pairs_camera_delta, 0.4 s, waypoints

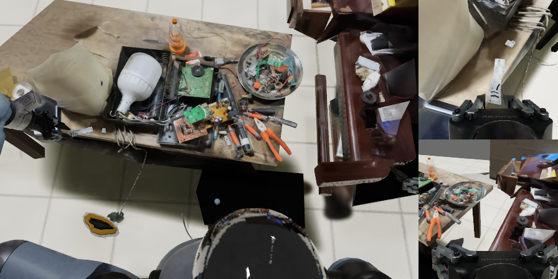R 510 49 874, -29 -50 81, 93 -35 12, 103. L -467 -21 1132, 32 21 92, 42 84 -34, 32. Camera 1061, 0 -36 -93

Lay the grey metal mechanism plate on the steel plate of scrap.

L: rotation rx=+0.1 ry=+0.0 rz=+0.0 grip=-15
